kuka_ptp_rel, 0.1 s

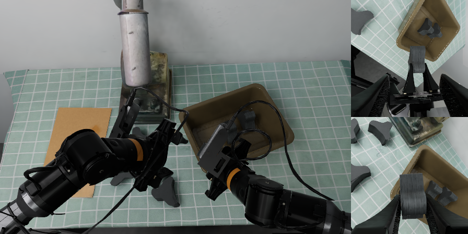R joints 68 68 -50 -37 52 29, 200 -75 219, 57 24 -78, 74 -57 36, 31. L joints -48 72 -72 -10 58 -104, 183 22 299, 26 -50 -82, 75 -43 50, 68. Camera -7 6 853, 45 2 -89, -2 -100 -3

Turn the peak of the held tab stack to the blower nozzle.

R: PTP_REL {A1 1.86, A2 0.00, A3 -0.21, A4 -1.12, A5 0.83, A6 0.57}
R: GRIP(28.5)
L: PTP_REL {A1 -0.15, A2 0.58, A3 0.17, A4 0.11, A5 -0.42, A6 -0.19}
L: GRIP(68.3)
